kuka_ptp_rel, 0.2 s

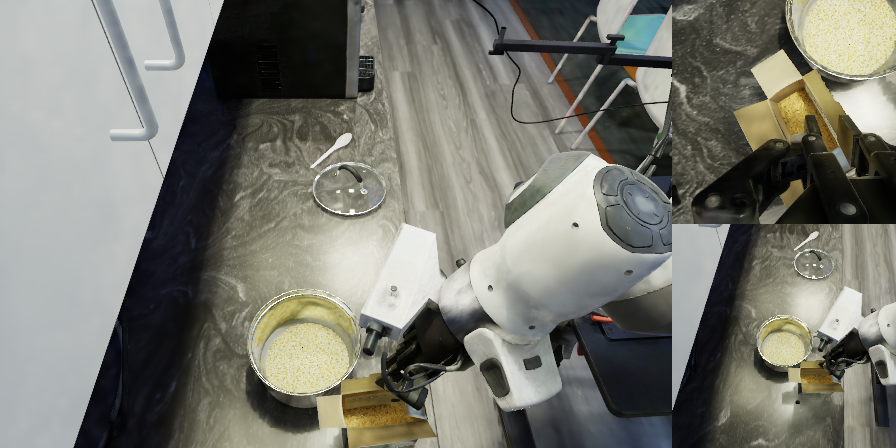R joints 19 16 12 -109 -28 140 -105, 623 310 202, 41 -5 -91, -43 -89 -14, 21. Camera 697 523 739, -3 -65 -76, -100 5 0

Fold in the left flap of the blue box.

PTP_REL {A1 0.05, A2 2.90, A3 -0.13, A4 5.29, A5 2.53, A6 -4.19, A7 4.67}
GRIP(40.7)
